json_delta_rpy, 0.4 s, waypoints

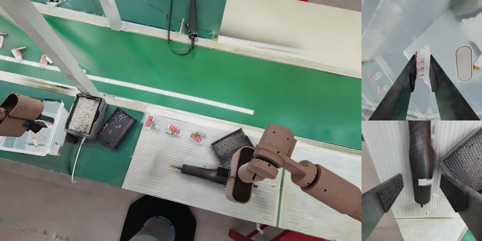R 354 -238 63, 0 1 -100, 100 -4 0, 64. L 402 448 42, 20 -22 -95, -82 50 -29, 18. Camera 267 -85 881, 29 7 -96, 23 -97 0

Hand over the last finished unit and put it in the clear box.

{"right": {"position": {"x": 0.6, "y": -1.3, "z": -38.2}, "rotation": {"roll": -0.4, "pitch": 0.2, "yaw": -0.3}, "grip": 0.96}, "left": {"position": {"x": -2.0, "y": -0.4, "z": -2.1}, "rotation": {"roll": -0.2, "pitch": -0.2, "yaw": 0.0}, "grip": 0.05}}
